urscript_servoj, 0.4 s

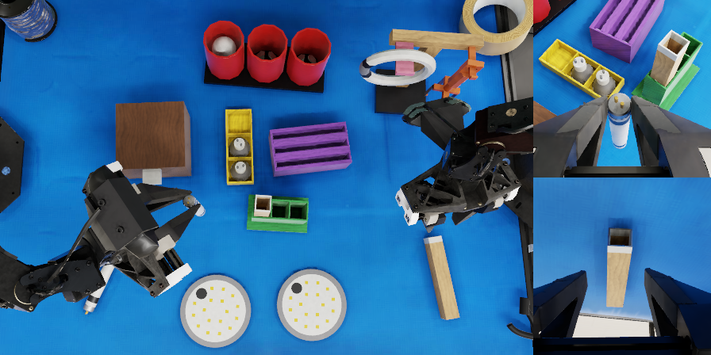R joints 3 -13 54 28 56 61, -89 -265 69, -38 -7 -92, 23 -97 -2, 39. L joints -36 -4 38 67 57 -111, -72 94 171, 47 -67 -57, -82 -57 0, 14. Camera -145 21 757, 17 -4 -98, -1 -100 4
servoj([0.0470, -0.2258, 0.9379, 0.4893, 0.9756, 1.0698]) # right
rq_move(94) # right
servoj([-0.6259, -0.0778, 0.6556, 1.1713, 1.0005, -1.9296]) # left
rq_move(197) # left

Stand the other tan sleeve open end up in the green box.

servoj([0.0286, -0.1470, 0.9967, 0.6779, 0.9216, 0.9633]) # right
rq_move(79) # right
rq_move(255) # left
